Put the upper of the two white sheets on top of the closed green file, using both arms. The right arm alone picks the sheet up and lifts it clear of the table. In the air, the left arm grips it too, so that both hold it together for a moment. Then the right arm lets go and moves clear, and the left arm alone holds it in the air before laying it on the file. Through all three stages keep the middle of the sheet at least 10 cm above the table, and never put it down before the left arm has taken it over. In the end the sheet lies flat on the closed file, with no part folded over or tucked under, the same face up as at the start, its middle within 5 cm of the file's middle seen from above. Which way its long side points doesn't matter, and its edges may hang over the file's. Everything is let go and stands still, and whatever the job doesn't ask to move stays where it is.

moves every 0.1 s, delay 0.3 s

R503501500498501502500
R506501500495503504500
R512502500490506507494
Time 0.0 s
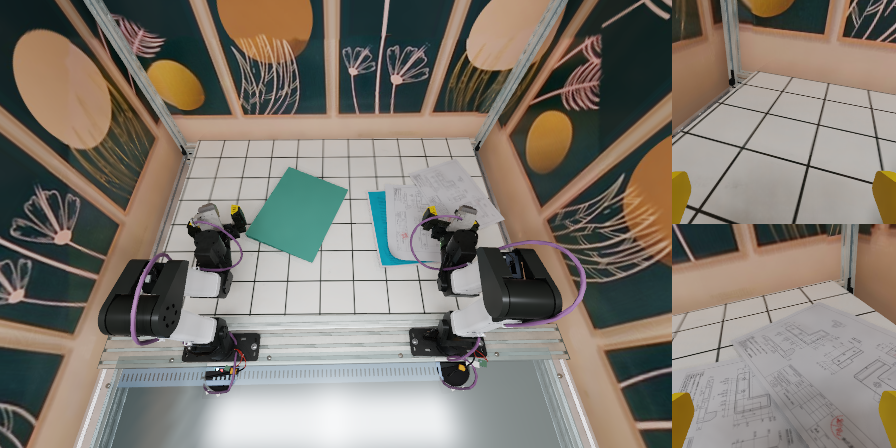C559 R583684367518514597597513480093 L409680366472513595595494529093

R518498502487509511494
R523500504484512513493
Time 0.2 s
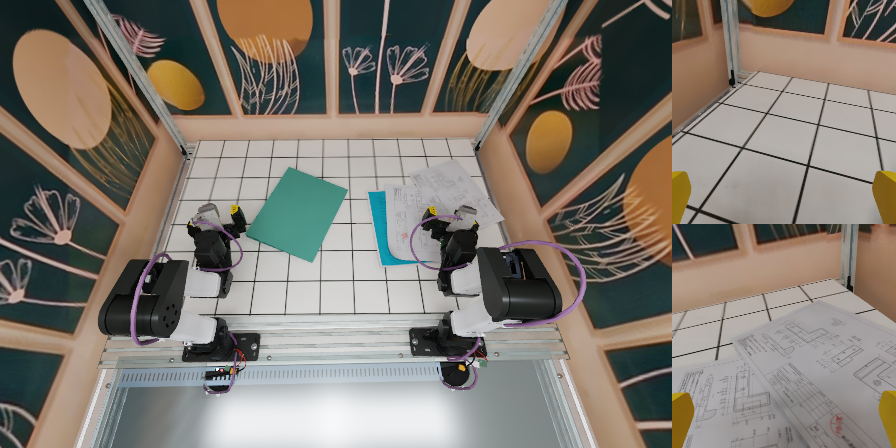C559 R583685366518516597597513480093 L409680366472513595595494529093

R525507503480513515500
R524516499476513516494
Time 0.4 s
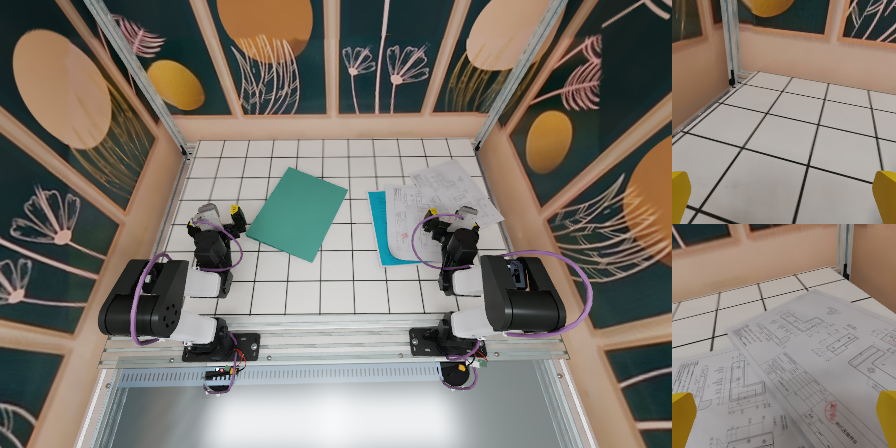C559 R584685366520521596596514477089 L409680366472513595595494529093

R524518496475514517500
R523514494476514517494
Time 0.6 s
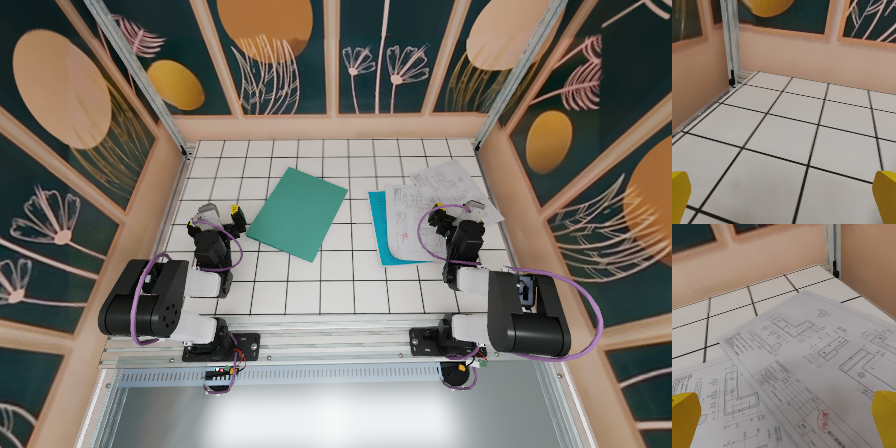C559 R588683367523527594594518471085 L409680366472513595595494529093

R522510494478514517500
R522509493478513517494
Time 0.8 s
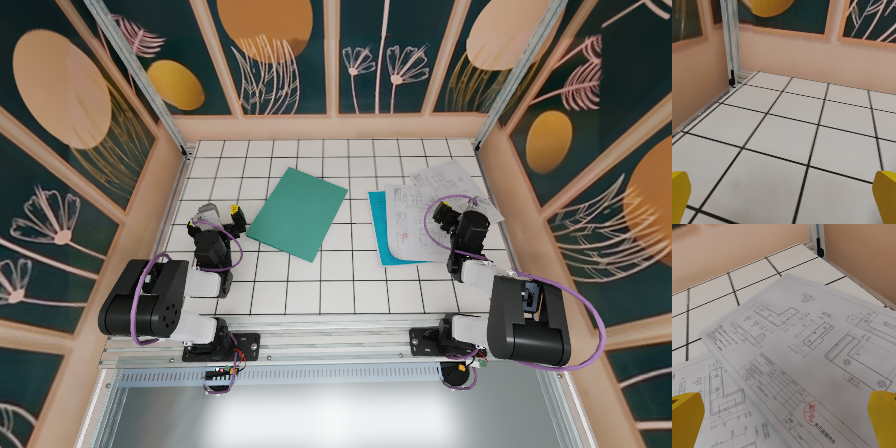C559 R592685368527539588591521463082 L409680366472513595595494529093

R520511494477513517500
R518515493476512518493
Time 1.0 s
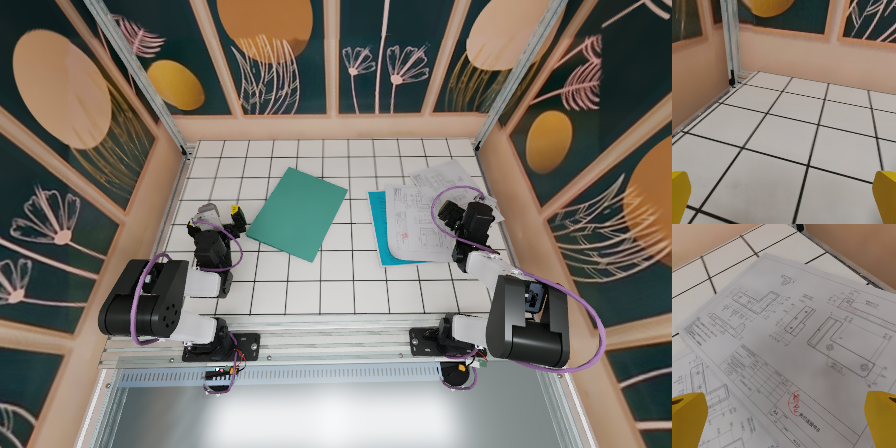C559 R595686368529550582586524455078 L409680366472513595595494529093

R516515492476512518495
R515516491477512518493
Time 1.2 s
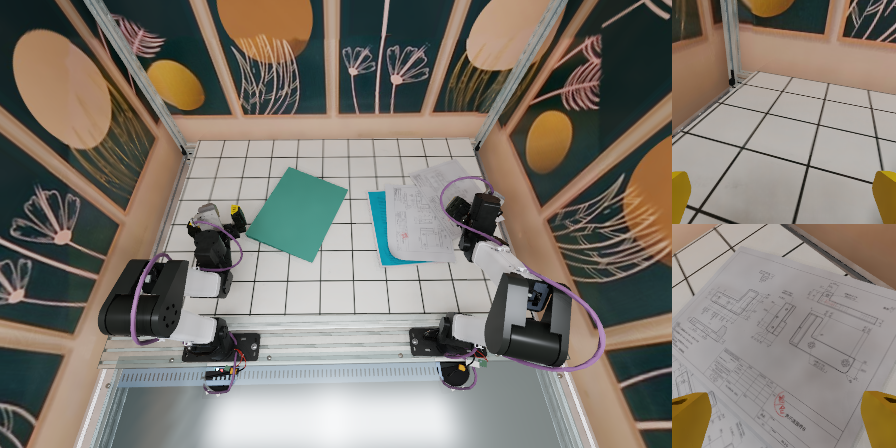C559 R600686368531559575581525446074 L409680366472513595595494529093

R513517490477512518495
R512518490477512518493
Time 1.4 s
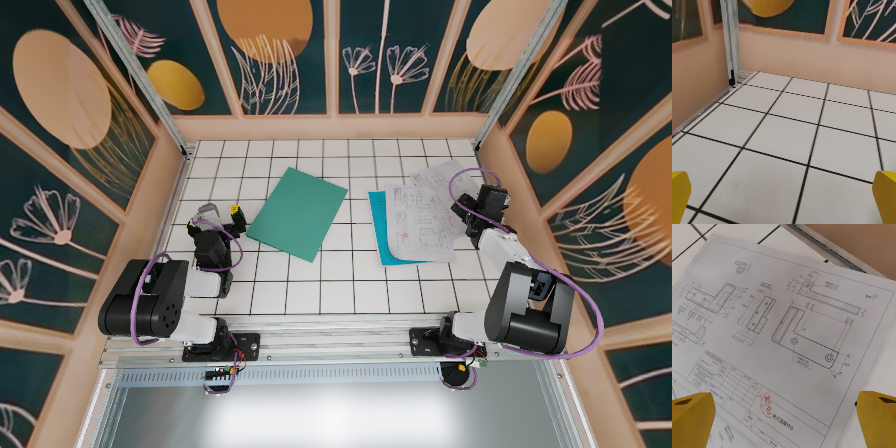C559 R604687368531571564574524437069 L409680366472513595595494529093

R511519489477512518495
R511518489477512518493
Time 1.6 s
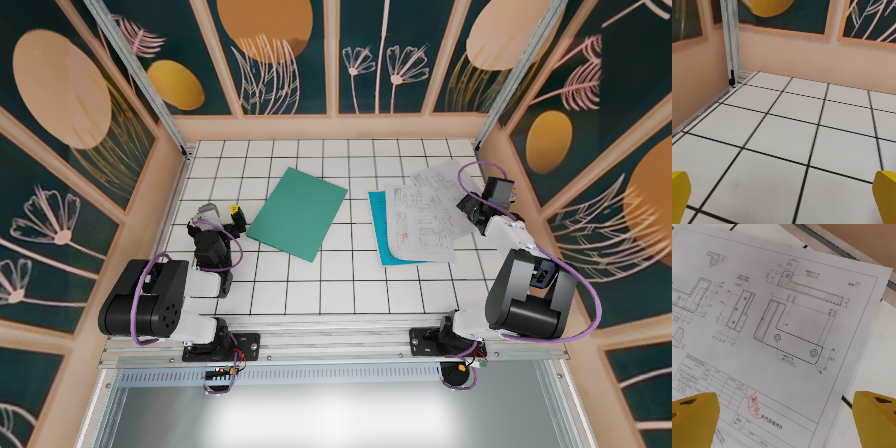C559 R607688368529577557569523432066 L409680366472513595595494529093

R510517488477513518495
R509516487477513518493
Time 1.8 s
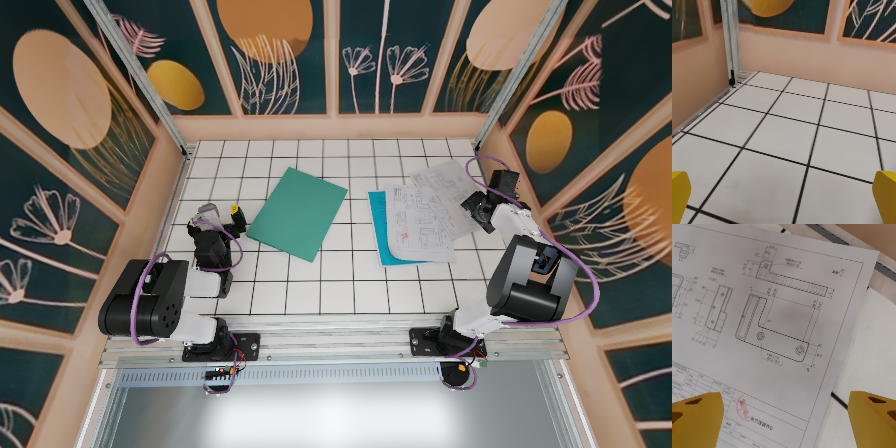C559 R609691368526584547564521426061 L409680366472513595595494529093

R507515486478512517495
R503512485482510514500
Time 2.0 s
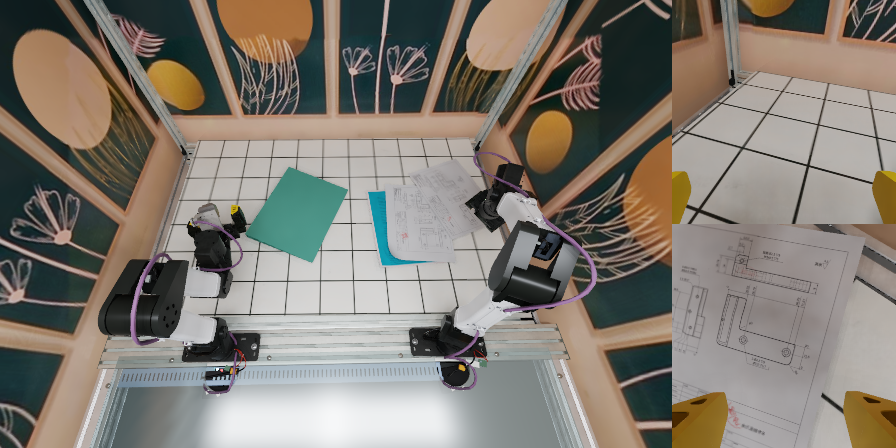C559 R613694368521592534556517419056 L409680366472513595595494529093

R500510484484508513495
R499508485485507512495
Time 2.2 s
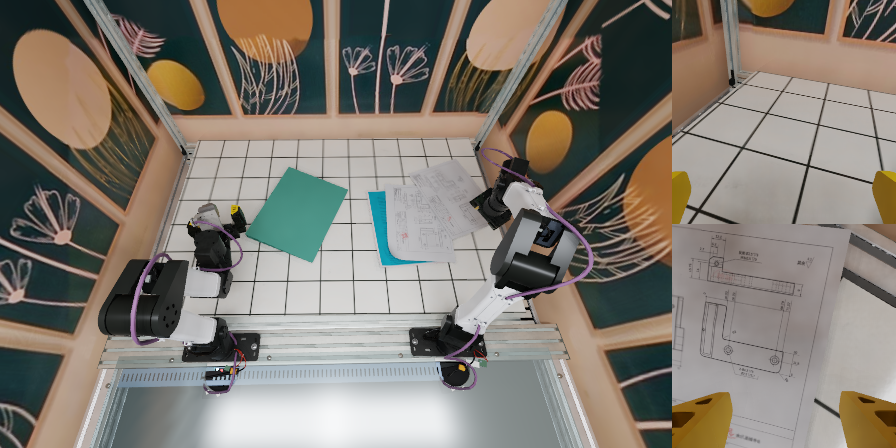C559 R615695369518595527552515416053 L409680366472513595595494529093

R500507488486507511500
R501507489486507510500
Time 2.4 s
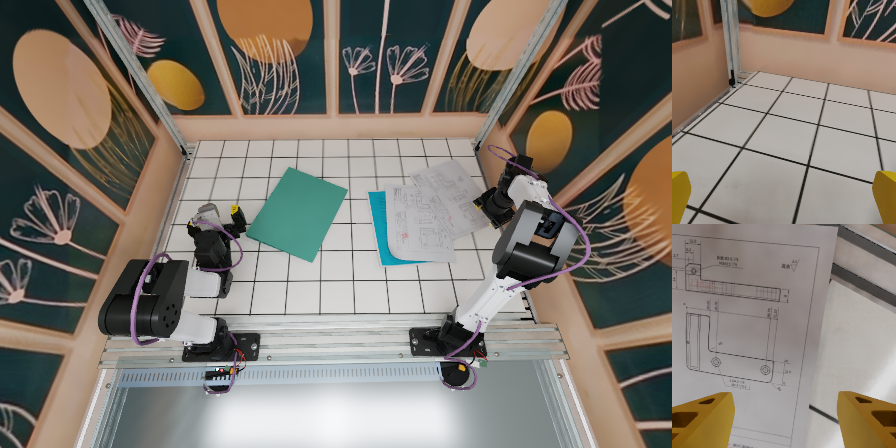C559 R617697369514597520547512413050 L409680366472513595595494529093

R498506487488506509500
R498505487488506509500
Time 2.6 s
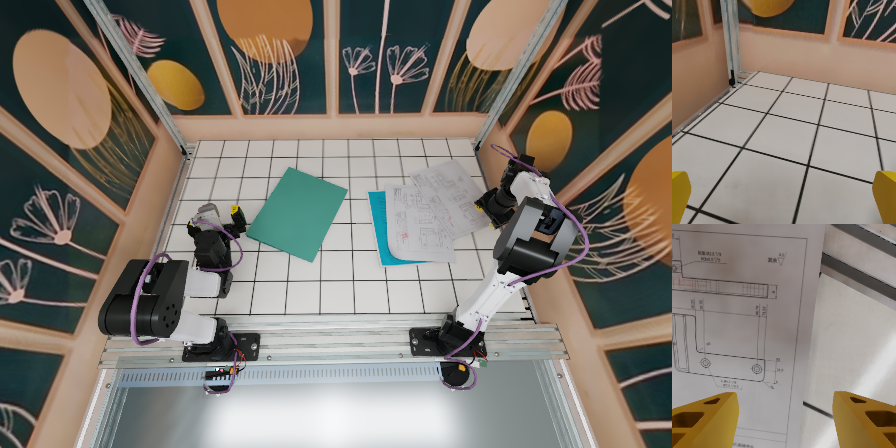C559 R618698368510598515544509411047 L409680366472513595595494529093

R498505487488506509500
R498504489489505507500
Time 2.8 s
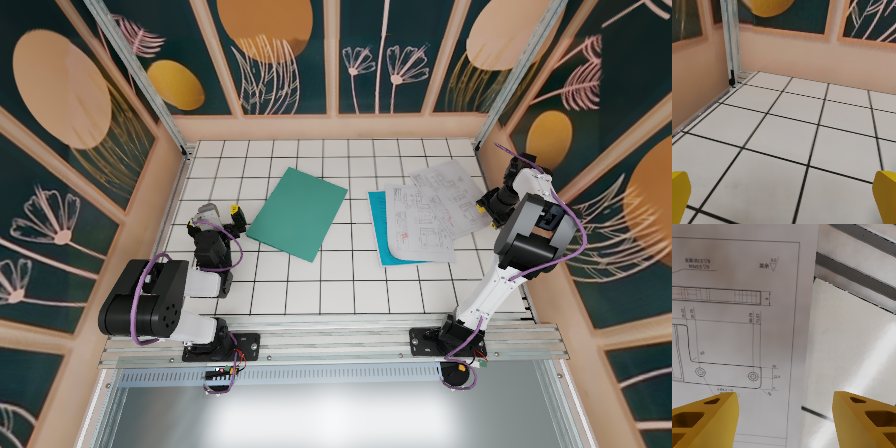C559 R619699368507599511542507409047 L409680366472513595595494529093

R496504488491504506500
R494502487492503505500
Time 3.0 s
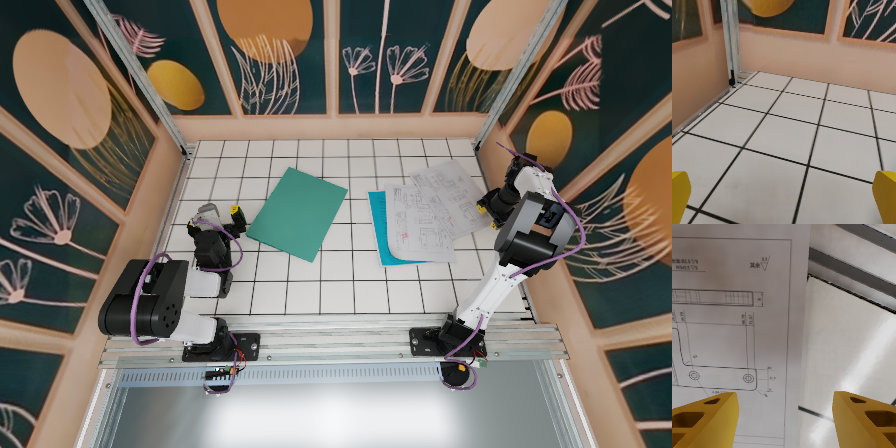C559 R620699368505600508540505409047 L409680366472513595595494529093

R495501489494503505500
R495501490494503504500
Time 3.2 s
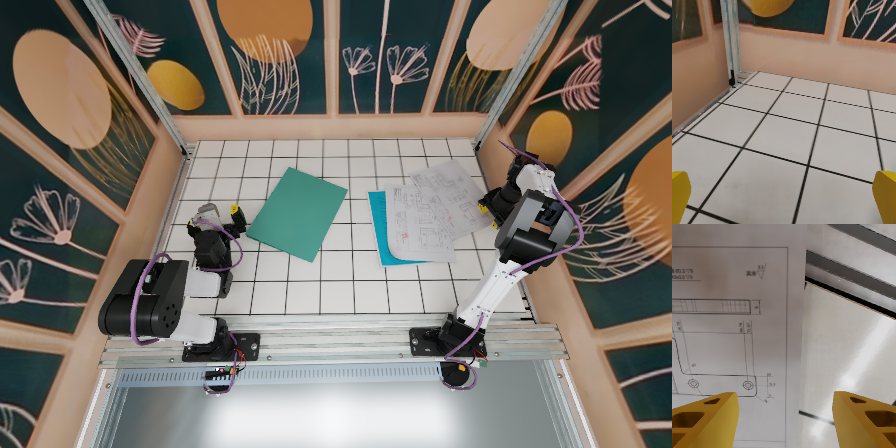C559 R620700368504600505539504408047 L409680366472513595595494529093

R496501491495502504500
R496501491495502504500
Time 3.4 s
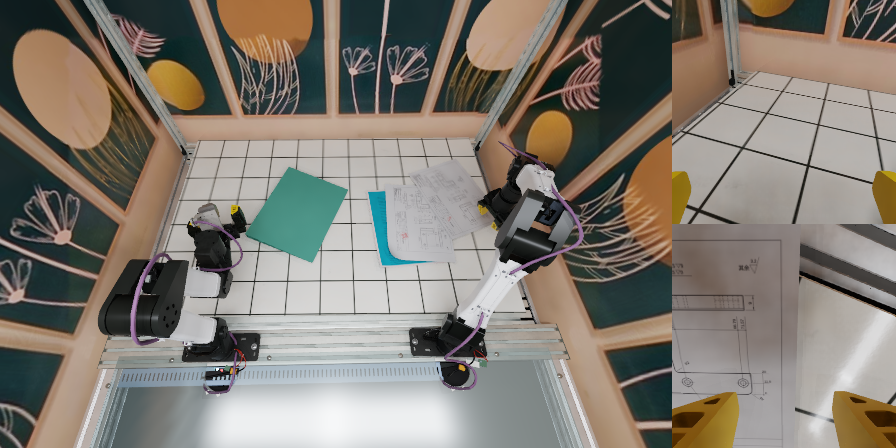C559 R620700368503600504538503408047 L409680366472513595595494529093

R496501491495502504500
R496501491495502504500
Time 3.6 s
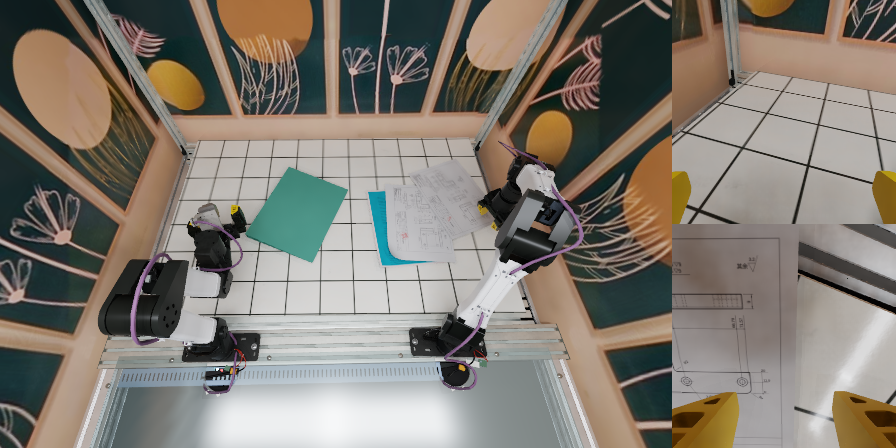C559 R620700367503600504538503407047 L409680366472513595595494529093

R496501491495502504500
R496501491495502504500
R496501492495502503500
R497501494496501502500
R497500496497501501500
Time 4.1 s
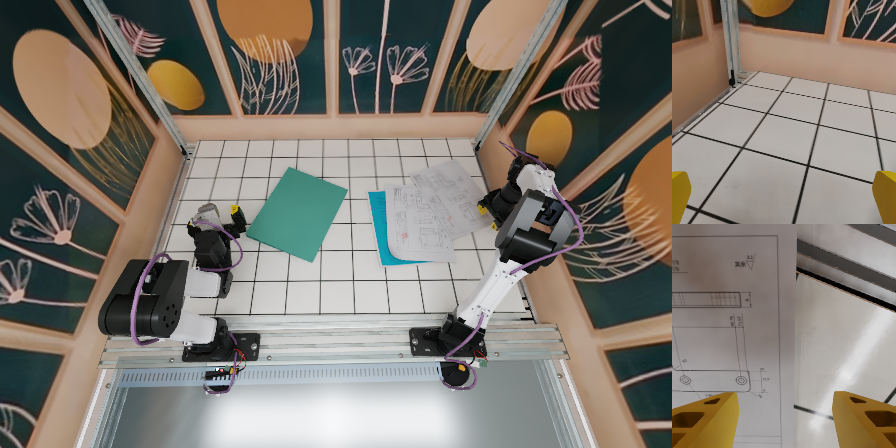C559 R620700367502600503537502407047 L409680366472513595595494529093

R498500498
R499500498
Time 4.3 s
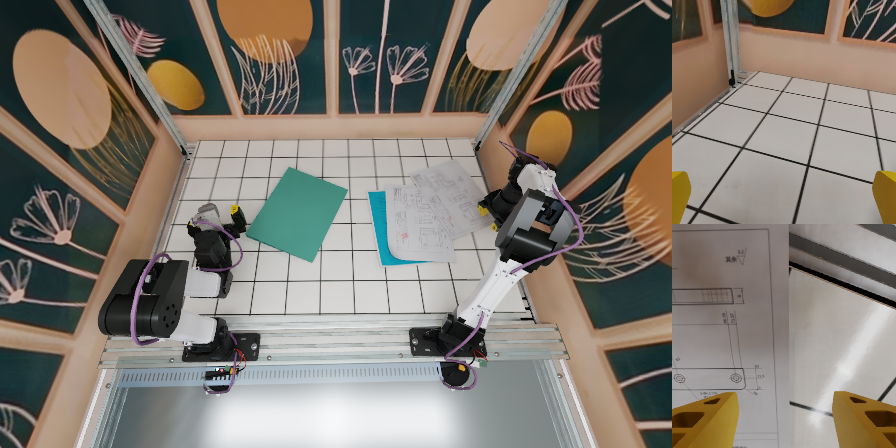C559 R620700366500600501537501407047 L409680366472513595595494529093

R499500499
R499500499
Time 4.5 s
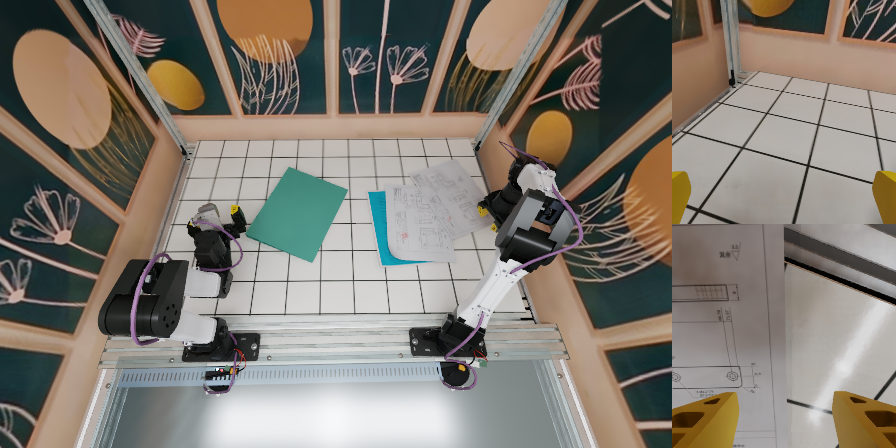C559 R619700366500600500536500407047 L409680366472513595595494529093

R499500499
R499500498
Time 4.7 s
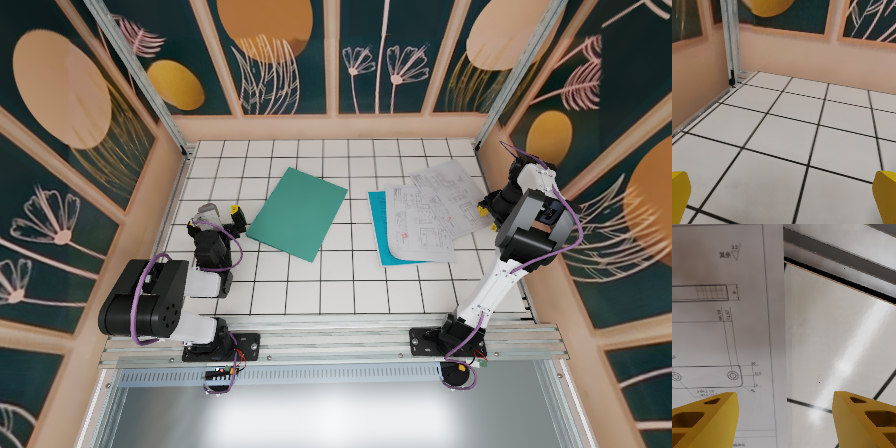C559 R619700366500600500536500407047 L409680366472513595595494529093

R498501498
R499501498
R498501498
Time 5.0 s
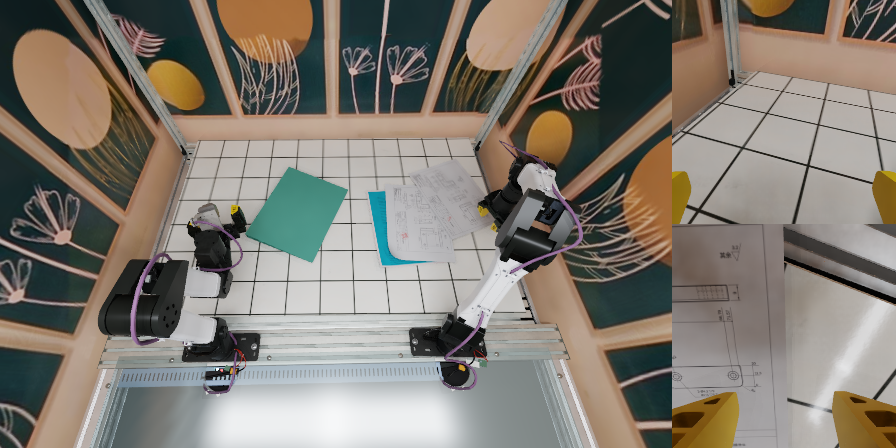C559 R619700366500600500536500407047 L409680366472513595595494529093

R498501498
R498501498
R498504498
R498507499
R498508499
R498511499
R498513499
R498514499
R498516500
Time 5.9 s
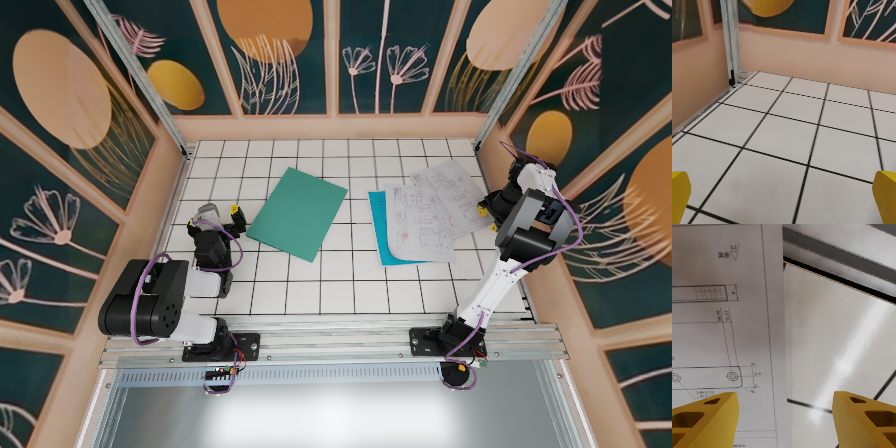C559 R619700366499600500536500407047 L409680366472513595595494529093

R499517501
R500516502
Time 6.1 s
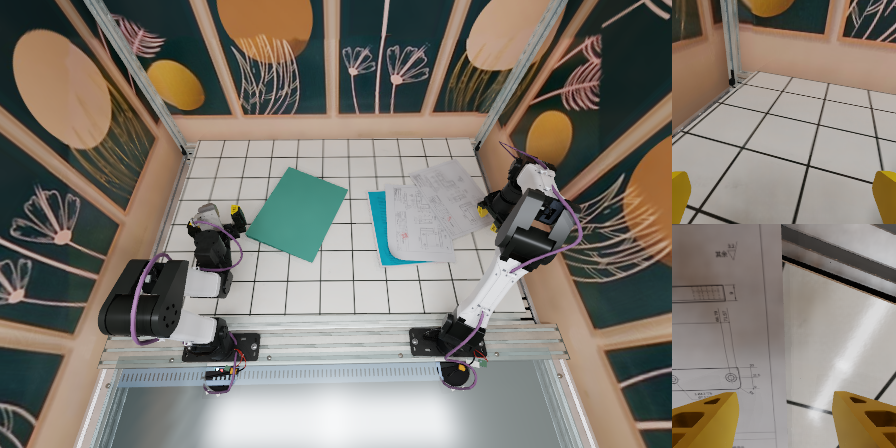C559 R619701365499600499536500407047 L409680366472513595595494529093

R500516502
R500516502
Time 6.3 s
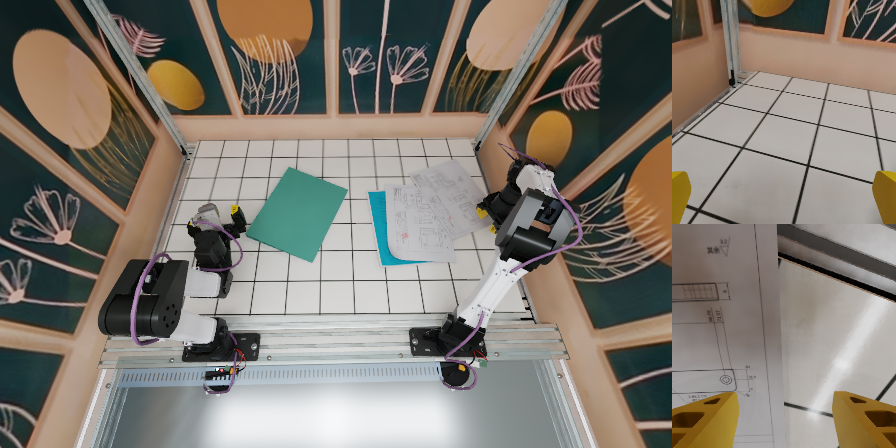C559 R619702365499600499536499407047 L409680366472513595595494529093

R499517502
R499518502
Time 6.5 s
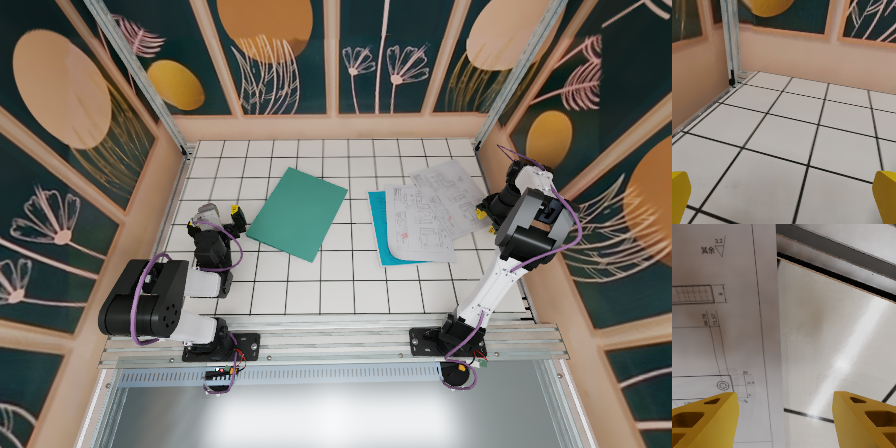C559 R619704365499600498536499407047 L409680366472513595595494529093

R500518502
R500517502
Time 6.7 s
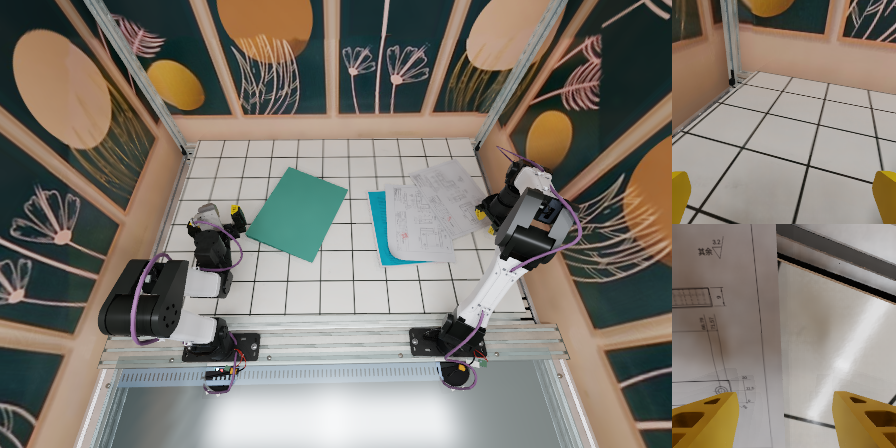C559 R619705365499600498536499407047 L409680366472513595595494529093

R500517502
R499517502
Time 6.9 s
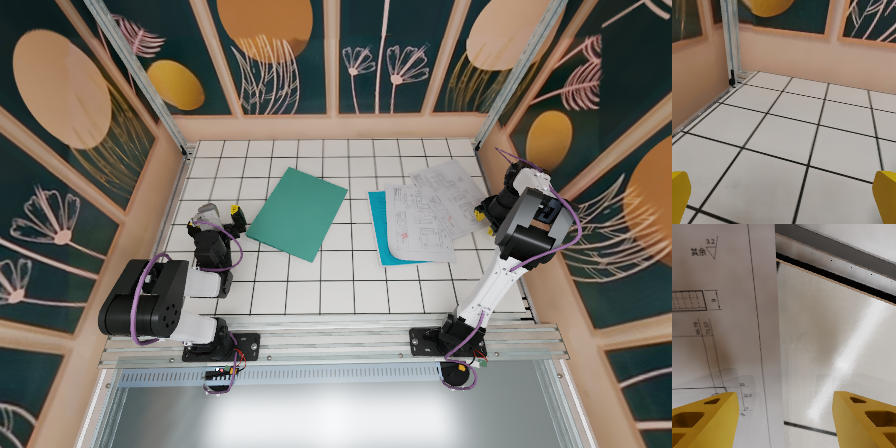C559 R619706365499600498535499407047 L409680366472513595595494529093

R499518502
R499518502
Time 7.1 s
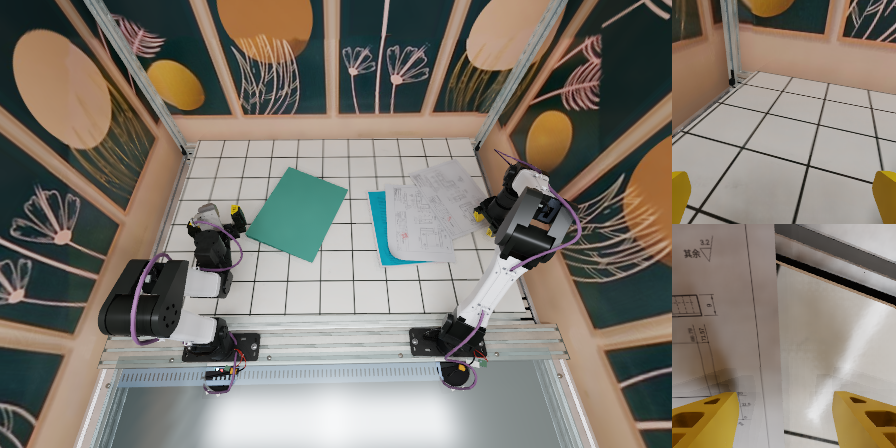C559 R619708365499600498535499407047 L409680366472513595595494529093

R500519501
R500500500
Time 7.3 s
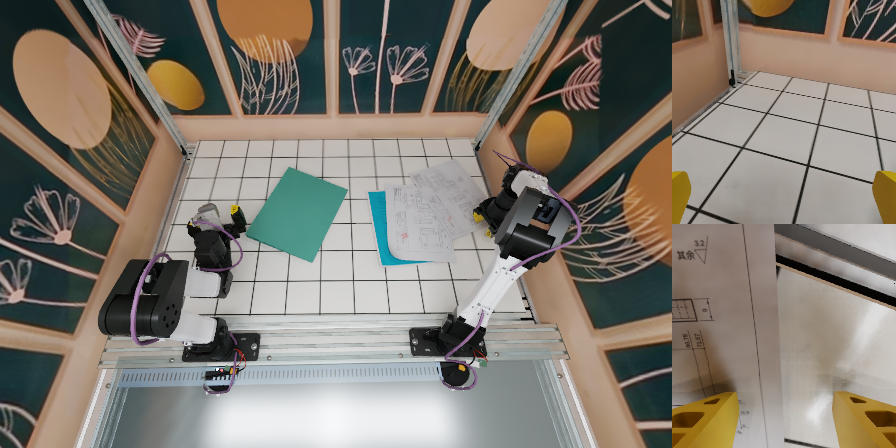C559 R619709365499600498535499407047 L409680366472513595595494529093

hold
hold
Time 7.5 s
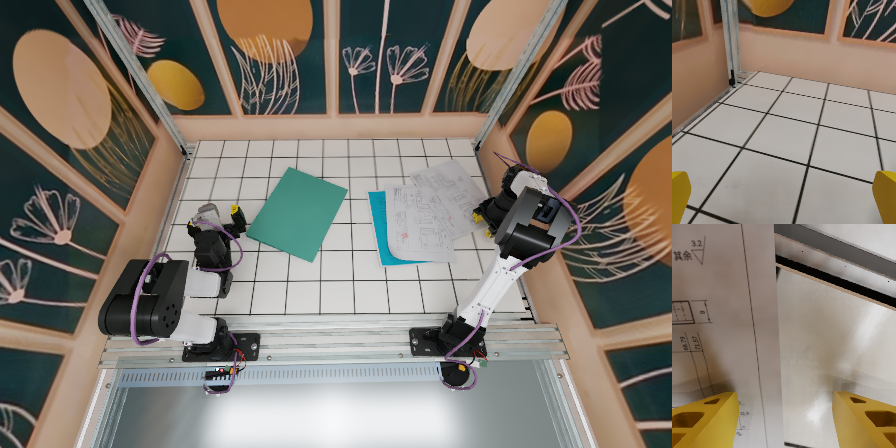C559 R619709365499600498535499407047 L409680366472513595595494529093

R500501502
R500502502
R500504502
R500504502501500500460
R500504502501500500460
R500504499499500499473
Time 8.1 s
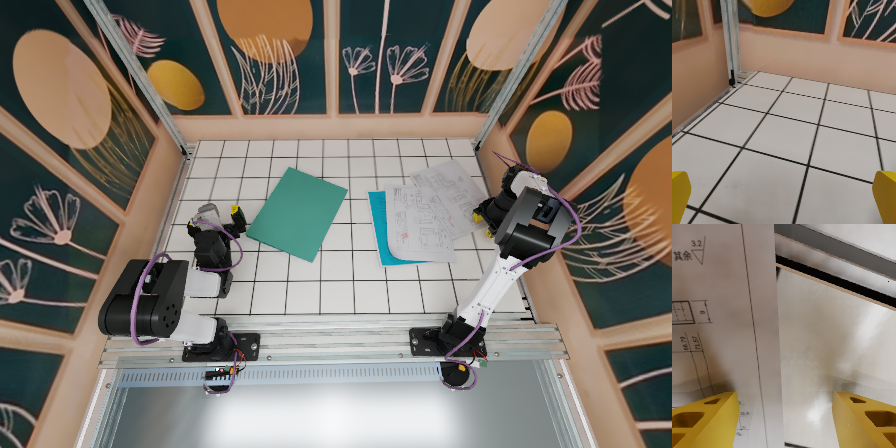C559 R619709365499600498535499407047 L409680366472513595595494529093

R500504498499500499492
R500504498499500499492
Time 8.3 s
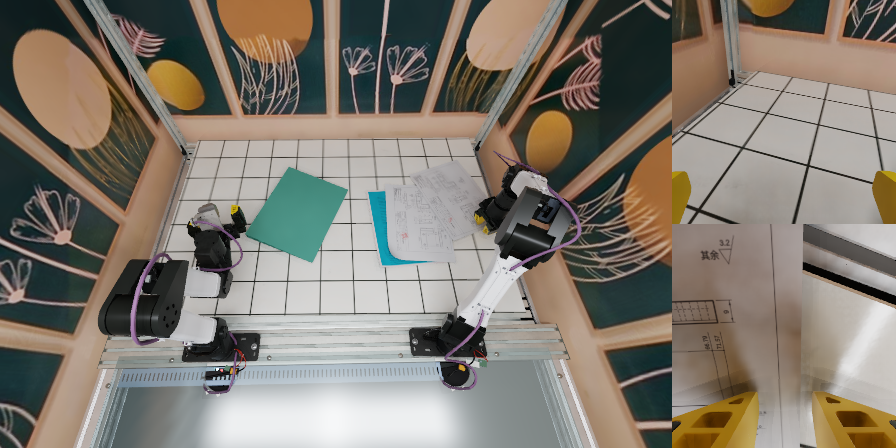C559 R619709366498600500535501406017 L409680366472513595595494529093

R500504498499500499492
R500504498
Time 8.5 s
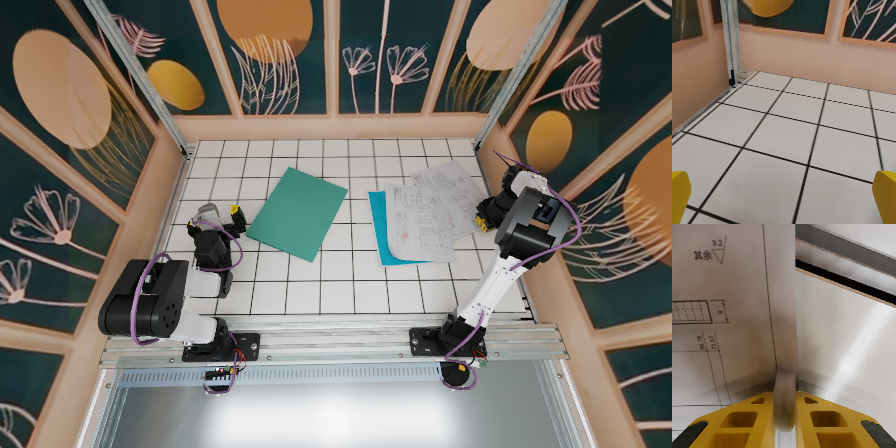C559 R619709366498600500535501406008 L409680366472513595595494529093

R500504498
R500504498
R500504498
R501504498
R501504498
R501503498
R501503498
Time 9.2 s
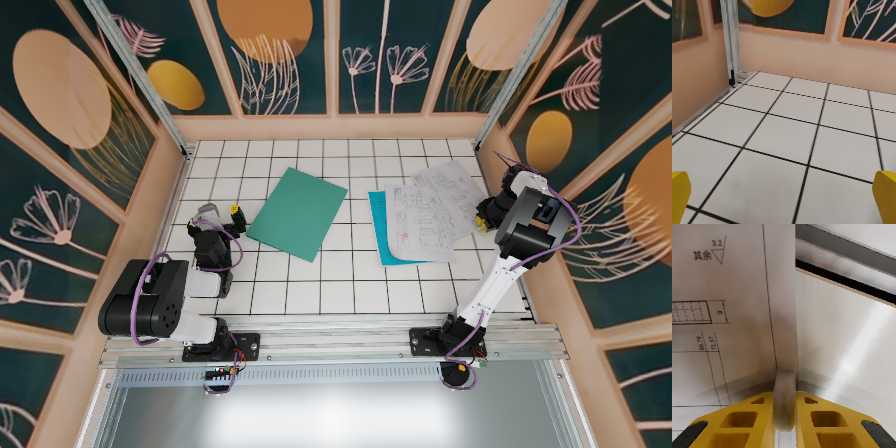C559 R619710366498600500535501406008 L409680366472513595595494529093

R501503498
R501503498
R501503498
R501503498
R501499499
R500495500
R499484502
R499473504500499499492
R498460509503499500492
R495449515507499501492
R494456513507499502492
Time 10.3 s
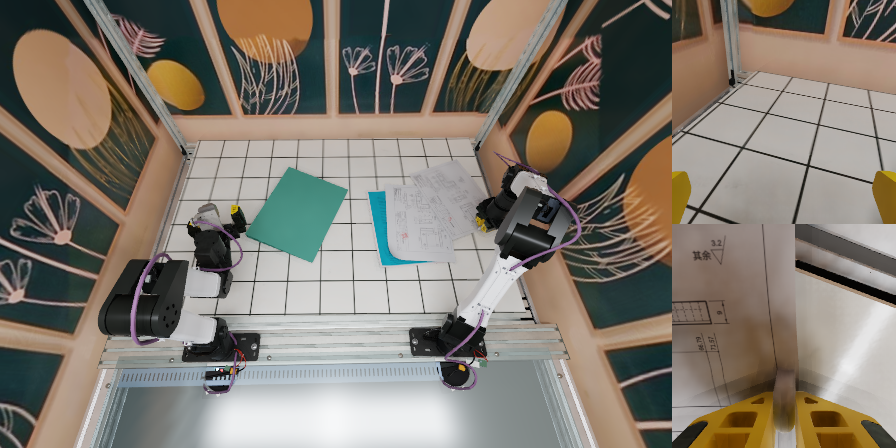C559 R619709366498600500535500406008 L409680366472513595595494529093

R489452516511499505492
R485446519516499507492
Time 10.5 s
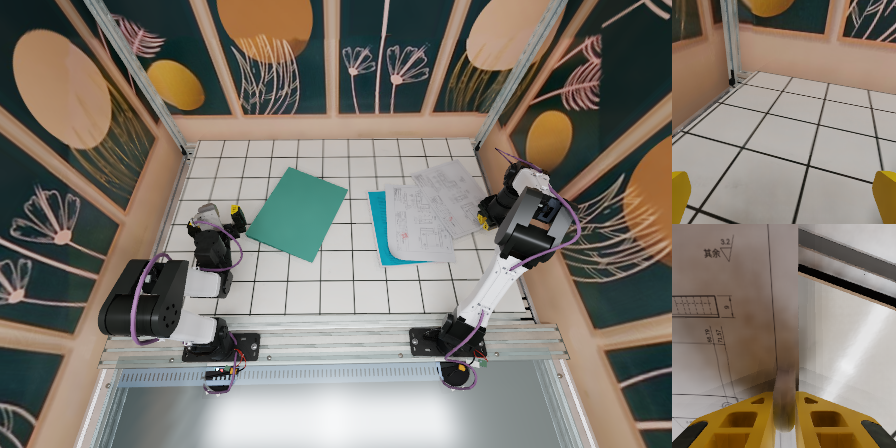C559 R620706367499600500535501406008 L409680366472513595595494529093

R486448519516499506492
R485442524521499507492
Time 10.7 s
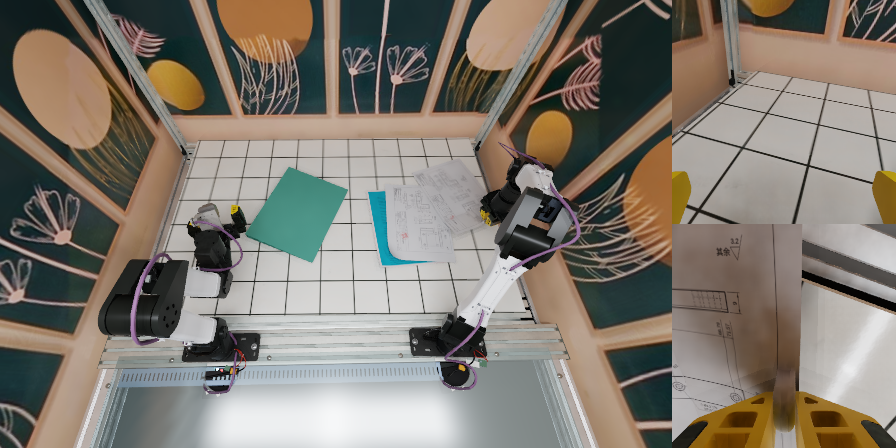C559 R620703368499600502535502406008 L409680366472513595595494529093

R485438528525499508492
R483435533529499510492
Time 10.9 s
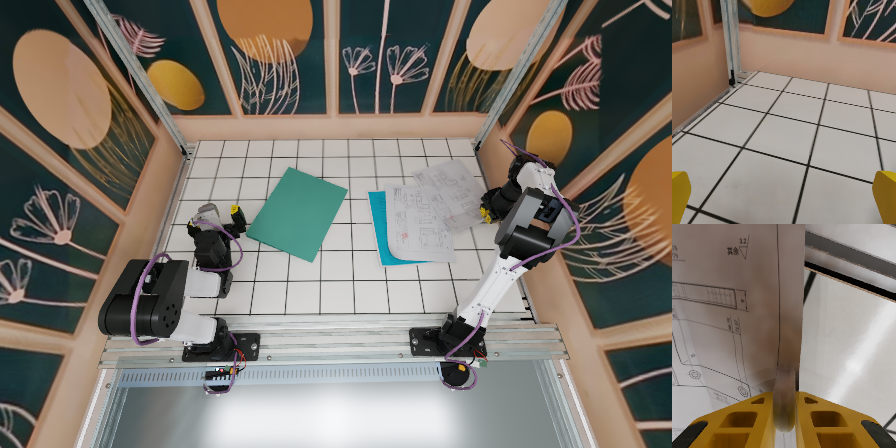C559 R619700370496600505535506406008 L409680366472513595595494529093

R483431539532499510492
R487440535528499507492
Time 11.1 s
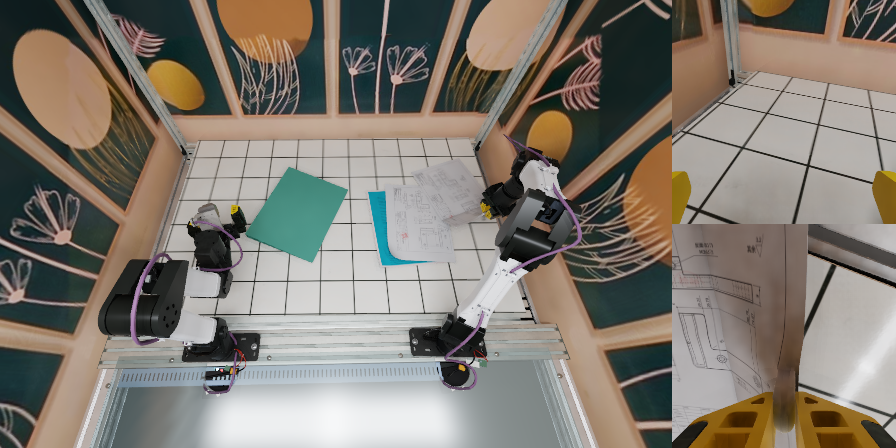C559 R617696372493599511534513407008 L409680366472513595595494529093

R489439538529499506492
R489436541530499507492
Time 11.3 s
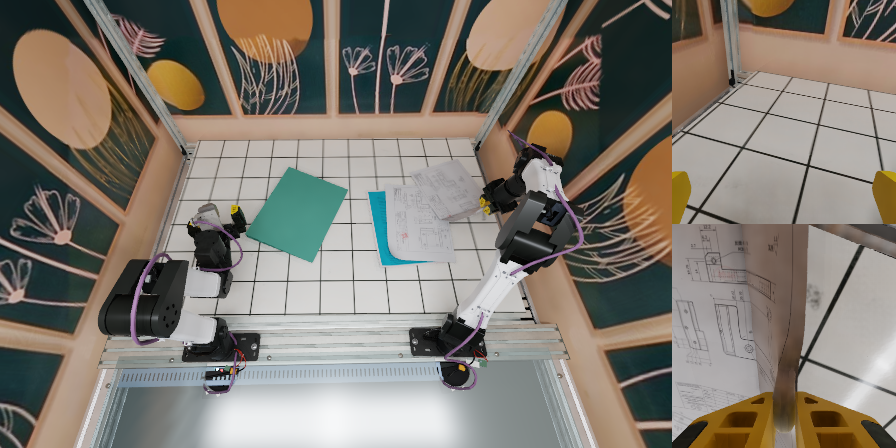C559 R615692375488597519533522408008 L409680366472513595595494529093

R490438538529498505492
R489431541530498505492 L502498500500500499500
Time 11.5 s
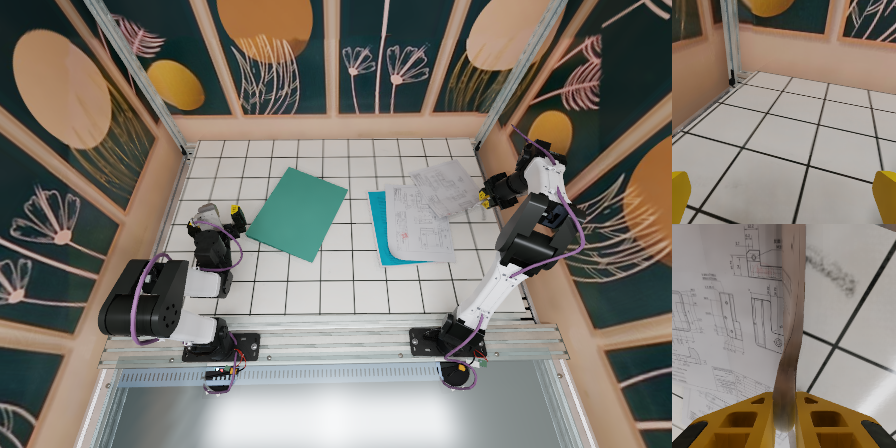C559 R613688378484595527531531410008 L409680366472513595595494529093

R487426542531498505492 L505496501499500497500
R490433536527498503492 L504496501
